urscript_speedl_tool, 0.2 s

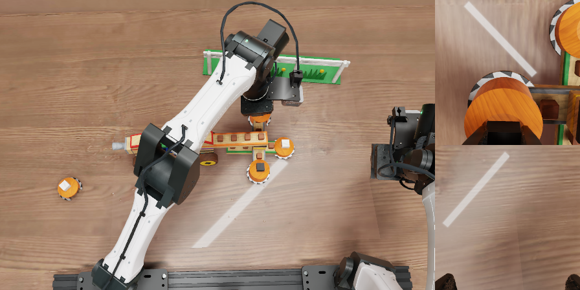R 355 735 226, 9 93 34, 100 -8 -5, 58. L 103 794 372, 26 97 0, -1 0 -100, 17. Camera 903, 0 94 33, 100 0 0

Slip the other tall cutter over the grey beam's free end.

speedl(in_tool([0.000, 0.000, 0.000, 0.00, 0.00, 0.00]), a=5) # right
rq_move(98) # right
speedl(in_tool([-0.007, 0.009, 0.001, 0.00, 0.00, -0.03]), a=5) # left
rq_move(255) # left
